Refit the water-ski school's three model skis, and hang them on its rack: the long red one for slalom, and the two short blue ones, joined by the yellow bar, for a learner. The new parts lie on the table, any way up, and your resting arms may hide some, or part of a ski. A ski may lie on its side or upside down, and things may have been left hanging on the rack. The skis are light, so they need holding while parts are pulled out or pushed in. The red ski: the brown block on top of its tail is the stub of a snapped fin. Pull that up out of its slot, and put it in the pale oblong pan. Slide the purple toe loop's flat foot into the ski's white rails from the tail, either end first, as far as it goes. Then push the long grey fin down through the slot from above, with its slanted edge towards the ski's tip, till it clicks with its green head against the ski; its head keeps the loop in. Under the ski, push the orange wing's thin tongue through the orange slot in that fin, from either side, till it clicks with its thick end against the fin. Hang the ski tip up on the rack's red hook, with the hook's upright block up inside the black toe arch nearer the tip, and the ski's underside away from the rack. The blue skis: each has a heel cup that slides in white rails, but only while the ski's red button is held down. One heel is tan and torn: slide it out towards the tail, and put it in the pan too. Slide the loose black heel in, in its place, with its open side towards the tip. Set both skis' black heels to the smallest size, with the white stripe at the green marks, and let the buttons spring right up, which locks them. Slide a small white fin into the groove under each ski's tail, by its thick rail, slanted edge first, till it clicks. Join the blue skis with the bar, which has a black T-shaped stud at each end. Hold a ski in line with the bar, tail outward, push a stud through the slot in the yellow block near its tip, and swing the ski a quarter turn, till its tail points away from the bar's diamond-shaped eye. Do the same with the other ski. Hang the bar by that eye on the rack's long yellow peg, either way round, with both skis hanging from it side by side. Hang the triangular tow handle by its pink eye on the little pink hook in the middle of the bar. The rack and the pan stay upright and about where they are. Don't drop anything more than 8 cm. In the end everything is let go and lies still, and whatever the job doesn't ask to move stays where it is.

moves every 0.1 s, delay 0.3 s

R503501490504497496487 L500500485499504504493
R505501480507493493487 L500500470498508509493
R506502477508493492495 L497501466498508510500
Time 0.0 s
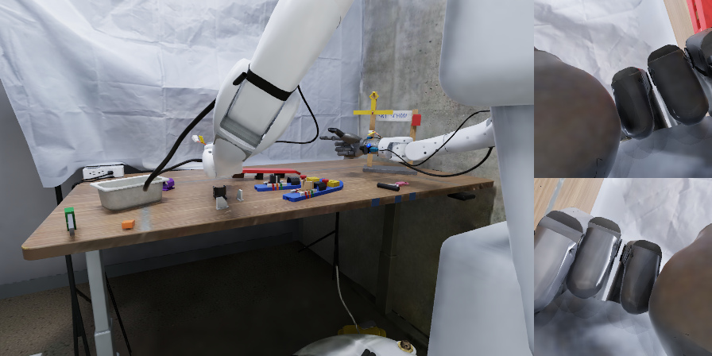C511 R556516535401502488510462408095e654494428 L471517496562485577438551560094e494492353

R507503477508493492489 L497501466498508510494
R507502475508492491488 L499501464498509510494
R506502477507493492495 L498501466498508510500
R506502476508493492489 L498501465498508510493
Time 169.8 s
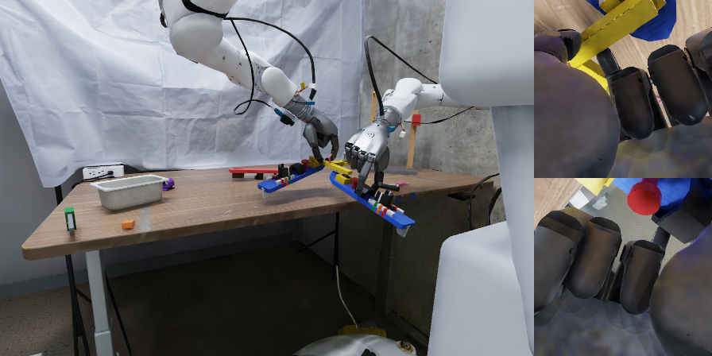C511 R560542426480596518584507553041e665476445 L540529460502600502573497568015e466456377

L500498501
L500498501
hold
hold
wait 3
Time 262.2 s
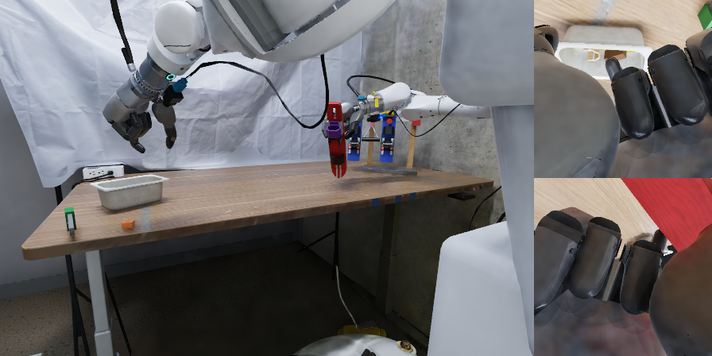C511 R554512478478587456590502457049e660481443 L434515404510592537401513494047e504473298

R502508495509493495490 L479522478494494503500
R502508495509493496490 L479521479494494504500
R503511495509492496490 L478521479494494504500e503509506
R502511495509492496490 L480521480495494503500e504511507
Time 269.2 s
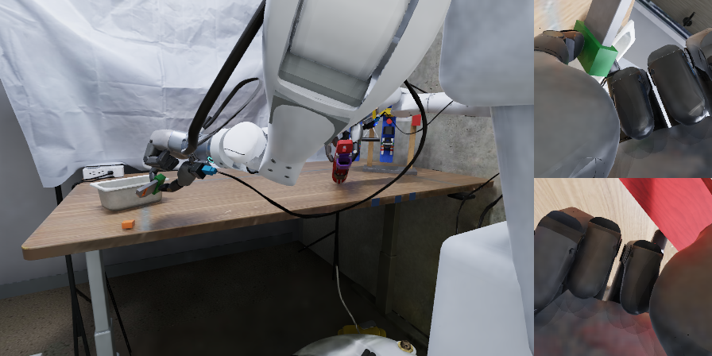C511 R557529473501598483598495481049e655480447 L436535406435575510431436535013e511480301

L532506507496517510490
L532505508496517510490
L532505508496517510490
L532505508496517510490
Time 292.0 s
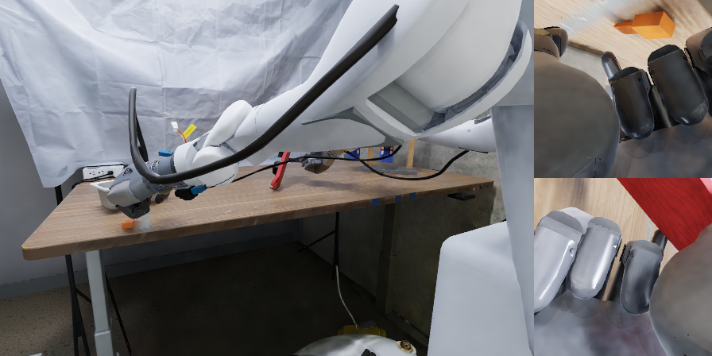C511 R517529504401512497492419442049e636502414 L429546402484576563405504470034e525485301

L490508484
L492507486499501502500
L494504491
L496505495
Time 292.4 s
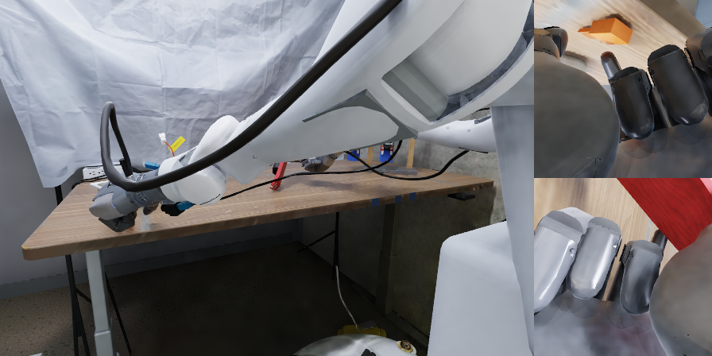C511 R517529504401512497492419442049e636502414 L425550395483575563404502472034e525483299

L496505500
L497505503
L498504505
L499504504
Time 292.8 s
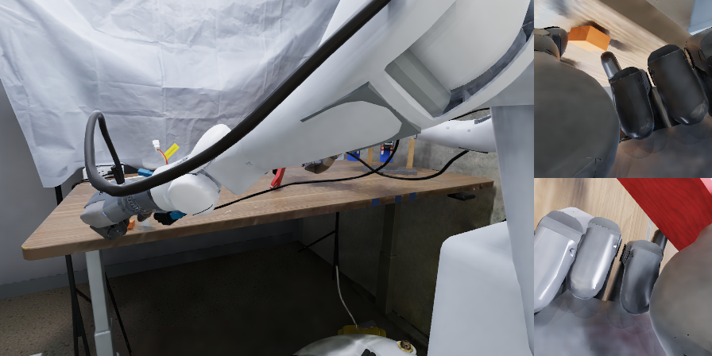C511 R517529504401512497492419442049e636502414 L423552392482576563404500472034e524482299

L498503504
L499502503
L499500502
L500499501500500500465
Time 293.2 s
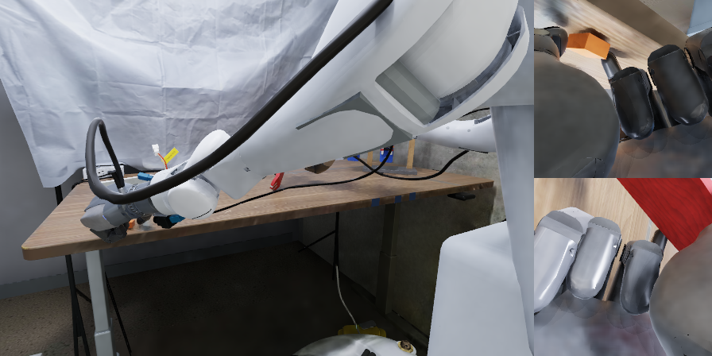C511 R517529504401512497492419442049e636502414 L423554393482576563404500472034e524484300

L500499501500500500465
L500500500500500500485
L500500500500501500485
L500500500500501500485
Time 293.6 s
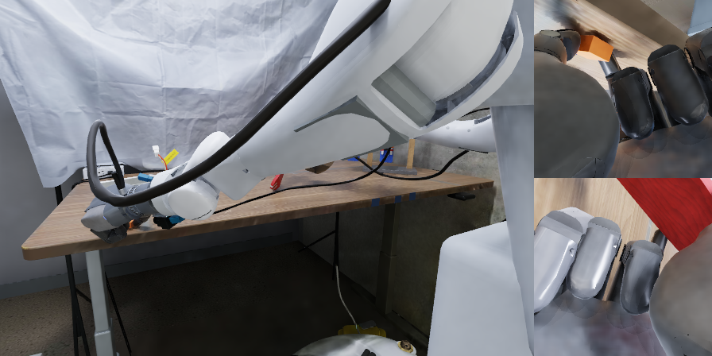C511 R517529504401512497492419442049e636502414 L422554394482576563404500472017e523484301

hold
hold
hold
hold
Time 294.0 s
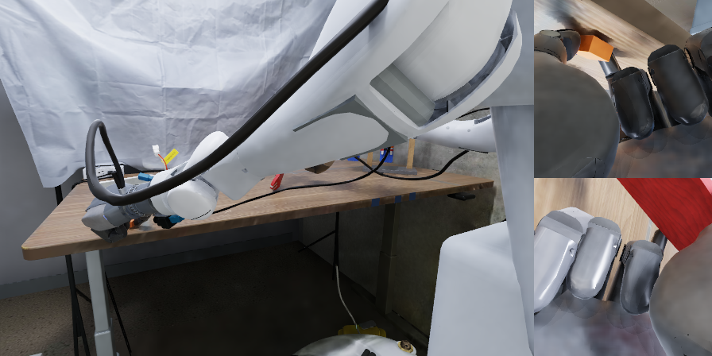C511 R517529504401512497492419442049e636502414 L423554394482575563404500473017e523484301

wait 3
L501481501
L501461502500500501490
L512455516498504507490
L523462529496508511490
L531478534496509511490
L531486532497509510490
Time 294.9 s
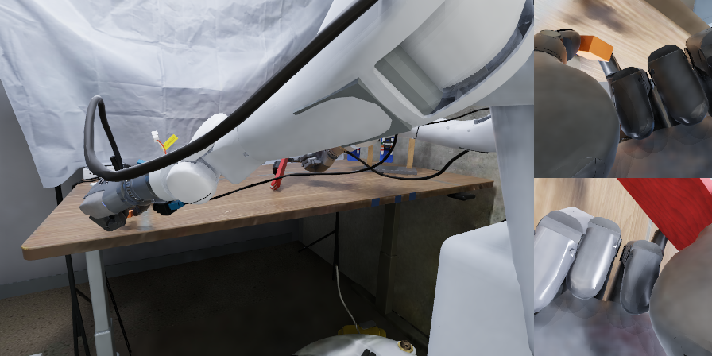C511 R517529504401512497492419442049e636502414 L423546394481576562404498474017e524482298

L529491529497508508490
L528491529496508509490
L528490530496508509490
L528489531497508509490
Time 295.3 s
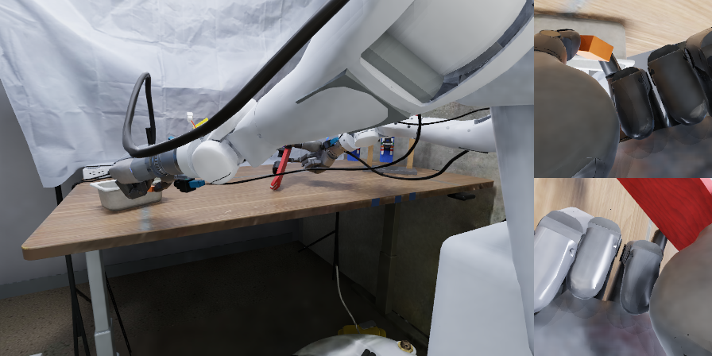C511 R517529504401512497492419442049e636502414 L432536405476576560403481485017e522480297

L527488531497508509490e496506507
L527488531497508509490
L527488531498508509490
L527489531497508509490
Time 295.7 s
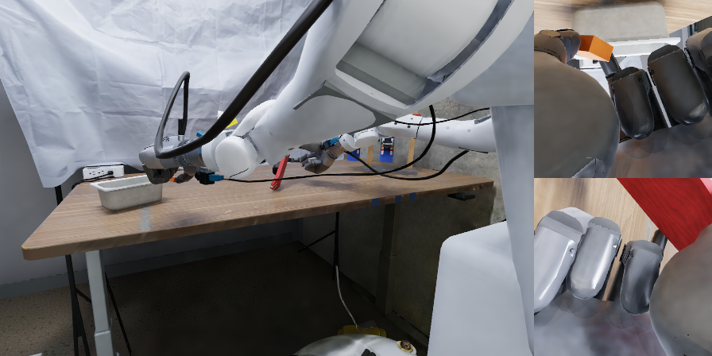C511 R517529504401512497492419442049e636502414 L442533415472577558406467497017e520480298

L528488531497508509490
L528488531497509509490
L528488530497509509490
L527488530497508509490
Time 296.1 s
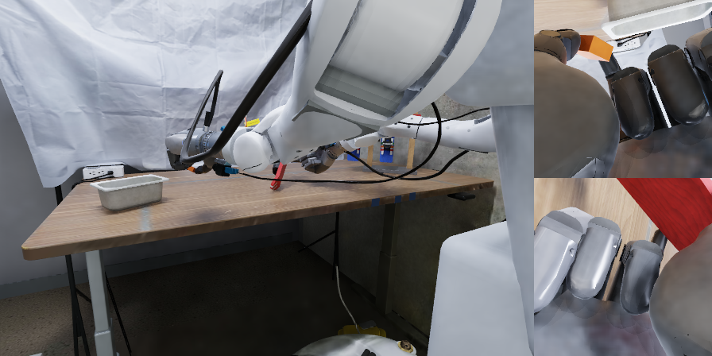C511 R517529504401512497492419442049e636502414 L451528426467576557411455508017e516482301

L527488530497508509490
L527488530497508509490
L526489530497508509490
L526489529497508509490
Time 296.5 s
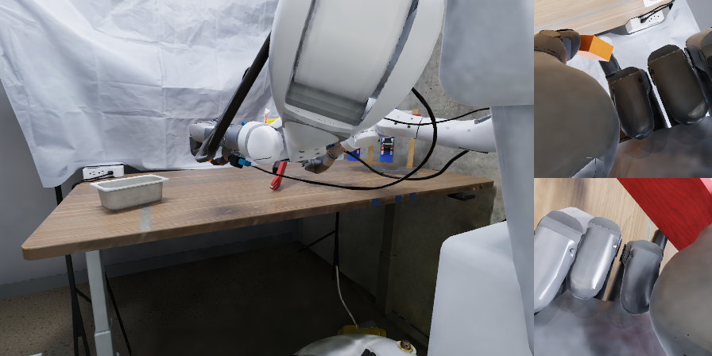C511 R517529504401512497492419442049e636502414 L461524437463574556420444521017e511484306

L526489529497508510490
L526489529496508510490
L526489529496508509490
L525488529497508509490
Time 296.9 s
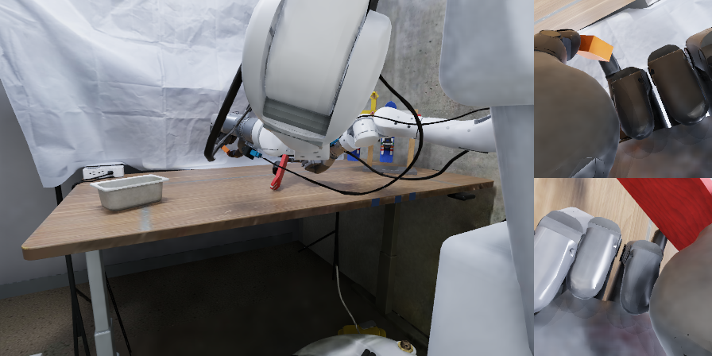C511 R517529504401512497492419442049e636502414 L470519447459571557431435532017e506487312

L526488529497508509490
L526489529497508509490
L526488529497508510490
L525488529496508510490
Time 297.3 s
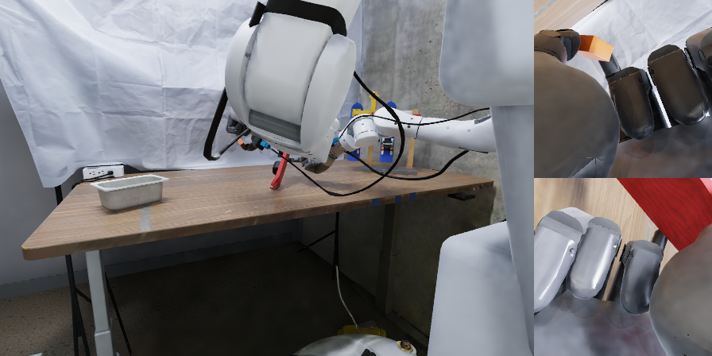C511 R517529504401512497492419442049e636502414 L480515458455569557445428543017e502489319

L525487529497508509490
L525486529497508509490
L525487529497508510490
L525487529497508510490
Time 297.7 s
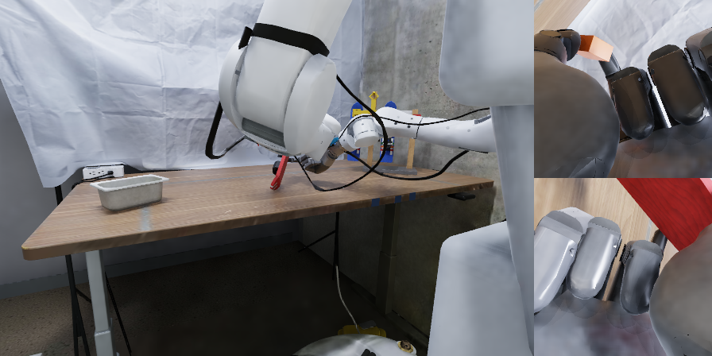C511 R517529504401512497492419442049e636502414 L489511468452566558460425552017e500491327

L525486529497508509490
L526485529497508509490
L525485529497508510490
L525485529497508510490
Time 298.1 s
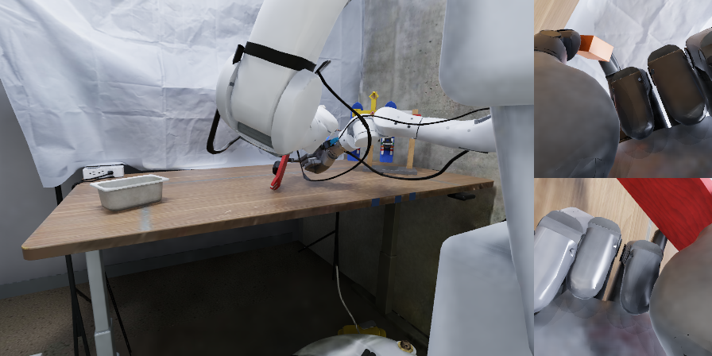C511 R517529504401512497492419442049e636502414 L499507479449562560477423560017e498492335

L525485529497508510490
L526484529497508510490
L526485529497508510490
L525484529497508510490
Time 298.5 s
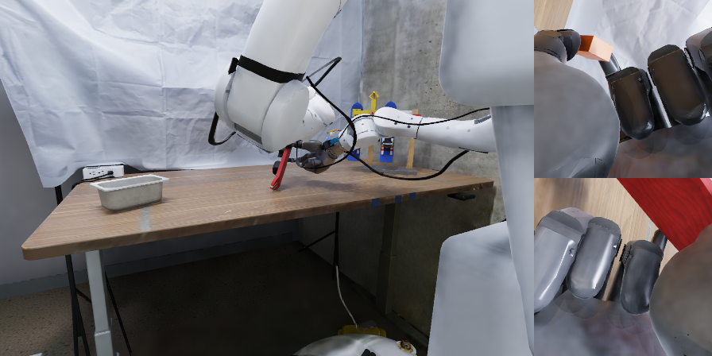C511 R517529504401512497492419442049e636502414 L508503490448559562494425566017e495493345

L523485527498507509490e491493533
L516487518499505506490e493494523
L514490515499505505490
L514492514499504505490
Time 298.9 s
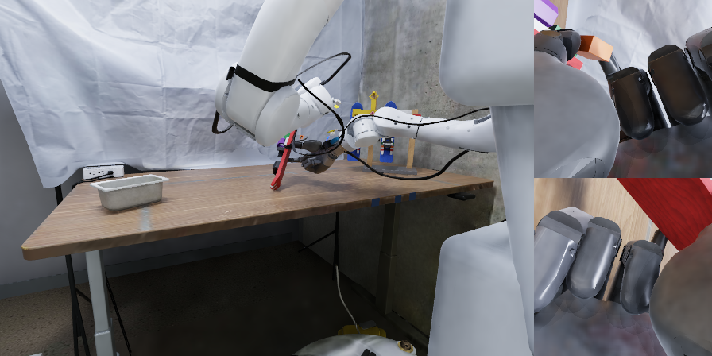C511 R517529504401512497492419442049e636502414 L517499500446555564511429570017e494492356

L513491514499504505490
L511493511499503504490
L509494509499502503490
L508495508500502502490
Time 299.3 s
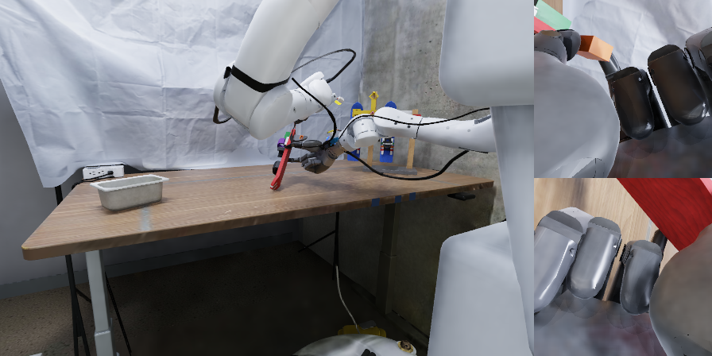C511 R517529504401512497492419442049e636502414 L522496506446552566520432571017e492491363

L508495507500503502490
L507496507500502502490
L508495507500502502490
L507495506500502502490
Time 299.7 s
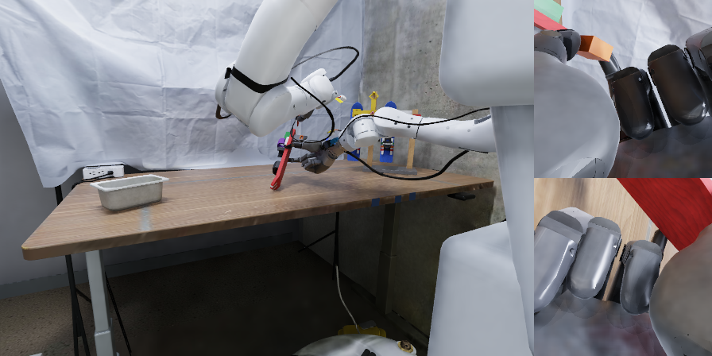C511 R517529504401512497492419442049e636502414 L525494509446551566525434571017e492490367

L505496503
L503498502
L503499501
L503499501
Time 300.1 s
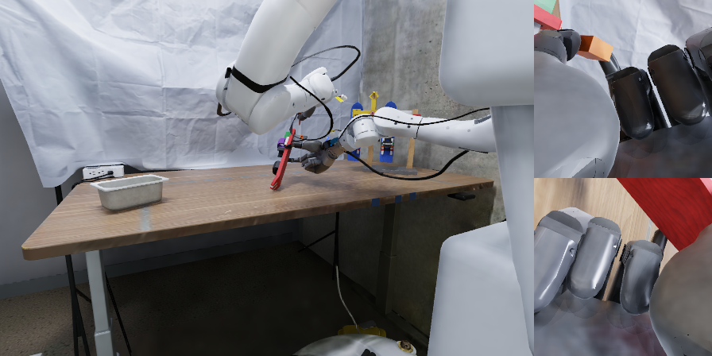C511 R517529504401512497492419442049e636502414 L527493511446550567528435571017e492489370

L503498500
L503498500
L502498501
L501498500
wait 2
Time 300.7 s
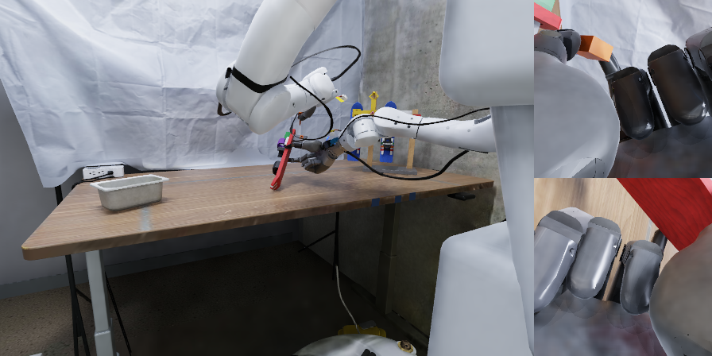C511 R517529504401512497492419442049e636502414 L527493511446550567528435571017e492489370

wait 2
L501509499499499500490
L502516498
L503518498498499499490
L503517498
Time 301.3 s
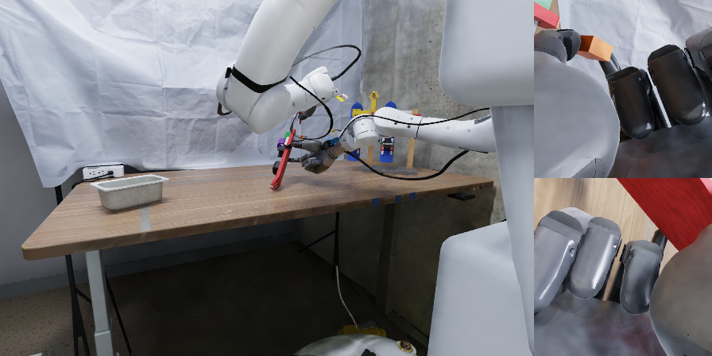C511 R517529504401512497492419442049e636502414 L527493511446550568528435571017e492489370

L502512499
L502513499499499499490
L502511499
L502509499
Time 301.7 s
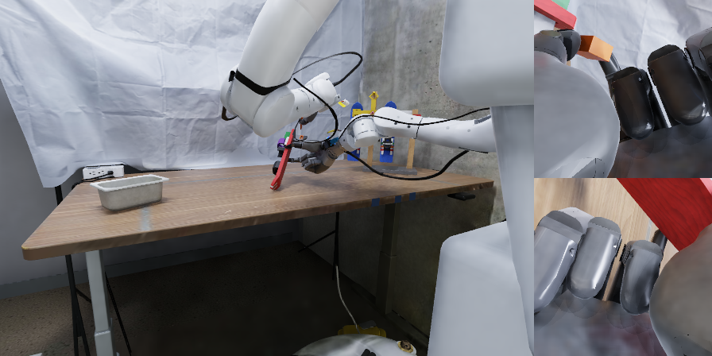C511 R517529504401512497492419442049e636502414 L528498511445551567527436572017e494490369

L501509501
L501509503
L500508503
L500505501
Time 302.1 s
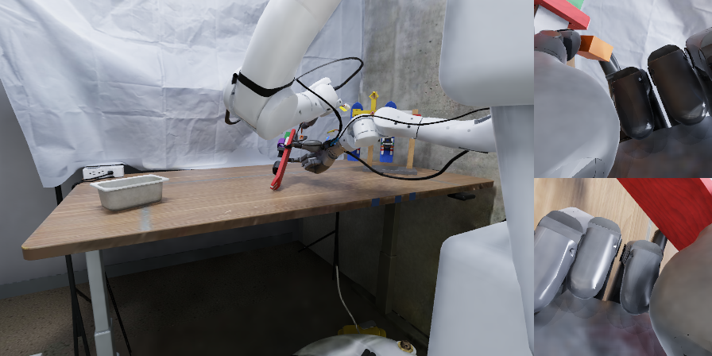C511 R517529504401512497492419442049e636502414 L529501511445552566526436572017e495491369

L500502500
hold
hold
L501504502
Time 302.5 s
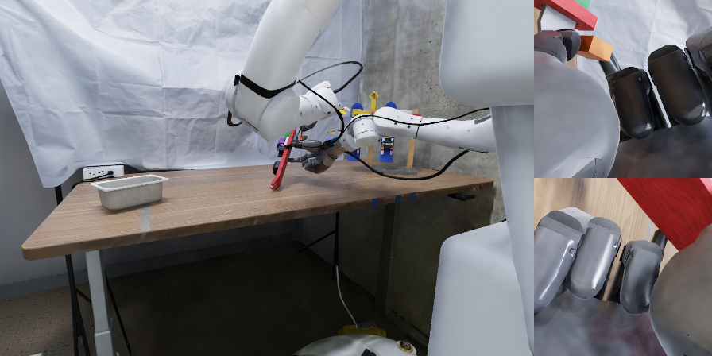C511 R517529504401512497492419442049e636502414 L529503511445552566526436572017e496492369

L501507503
L500509504
L500508505
L500506504
L500505504
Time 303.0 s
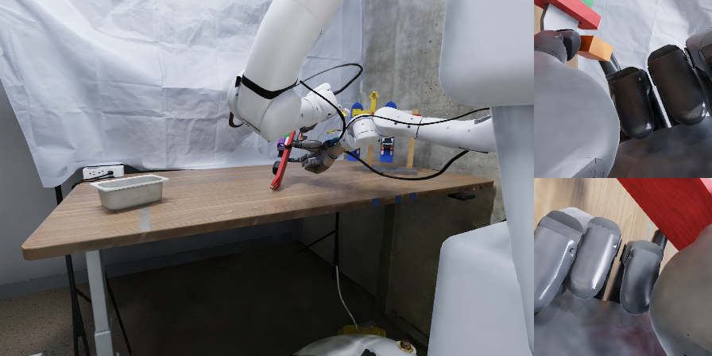C511 R517529504401512497492419442049e636502414 L529505512445552566526436572017e496492370

L500505505
L500507505
L501507504
L501505502
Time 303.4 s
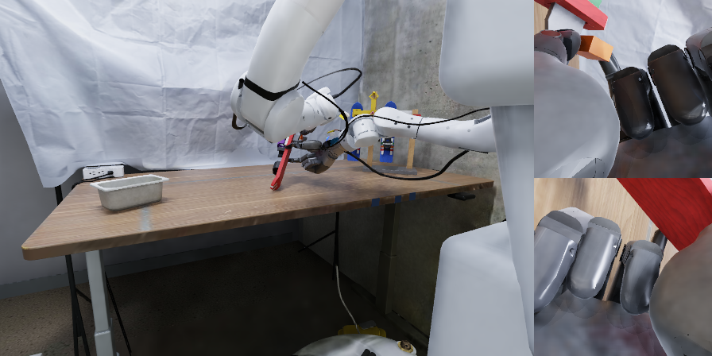C511 R517529504401512497492419442049e636502414 L529507514445552566526436572017e498492371

L501503501
L501502500
L501502500
L501502500
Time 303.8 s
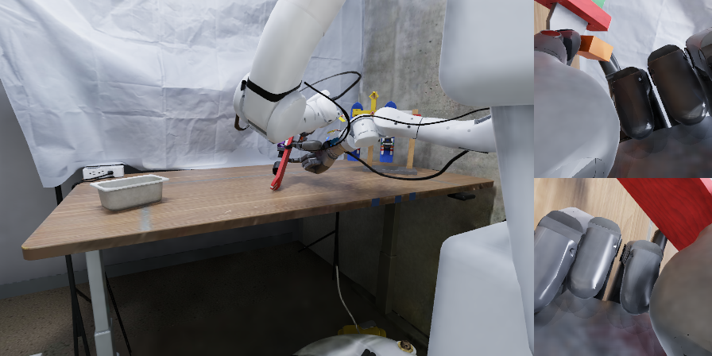C511 R517530504401512497492419442049e636502414 L529508515445552566526436572017e499493372

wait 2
L501505502
L501508503
L501507503
L500507503
L500505502
L500503501
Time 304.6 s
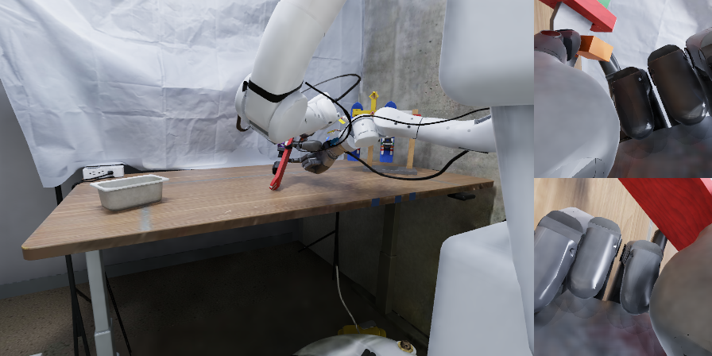C511 R517530504401512497492419442049e636502414 L530510516445552566526436572017e499493372

hold
hold
hold
R500499500501501501490 L500502501497501498490
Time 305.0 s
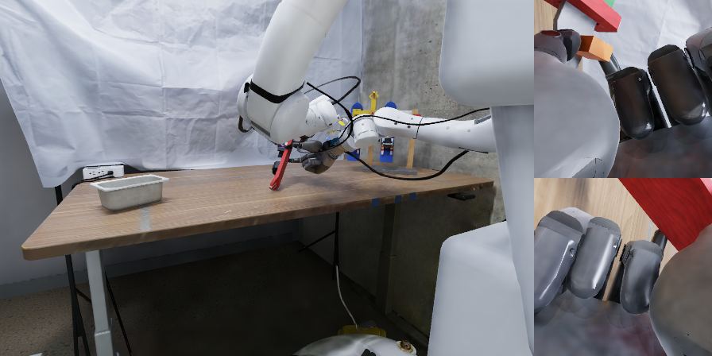C511 R517530504401512497492419442049e636502414 L530511517445552566526436572017e500493373

R500499500501502502490 L500503502496503496490
R499498499 L498504503496503496490
R498498498500501502490 L497506502496502497490
R497498498 L498506502497501498490
R497498498 L498507502
R497497497 L498507501
